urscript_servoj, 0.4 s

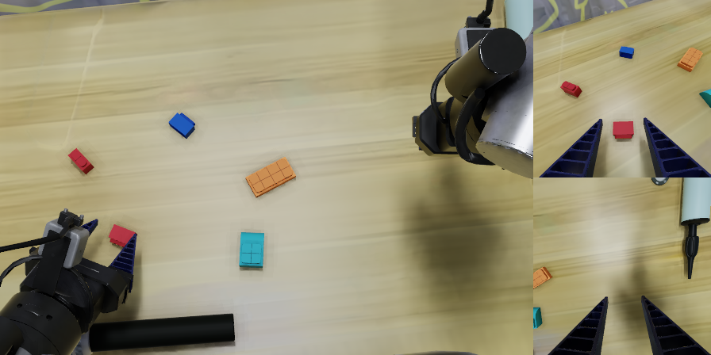R joints -54 -69 51 -115 -65 80 -26, 376 -256 148, 24 -3 -97, -12 -99 0, 44. L joints 20 31 -15 -121 28 30 100, 330 173 60, 73 -37 -57, -46 -89 0, 53. Camera 153 -8 892, 27 -3 -96, -11 -99 0
servoj([-0.9437, -1.2094, 0.8962, -1.9996, -1.1389, 1.4031, -0.4493]) # right
rq_move(146) # right
servoj([0.3527, 0.5380, -0.2704, -2.1086, 0.4848, 0.5196, 1.7498]) # left
rq_move(123) # left

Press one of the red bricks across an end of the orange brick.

servoj([-0.9370, -1.2310, 0.8866, -1.9861, -1.1555, 1.3902, -0.4744]) # right
rq_move(144) # right
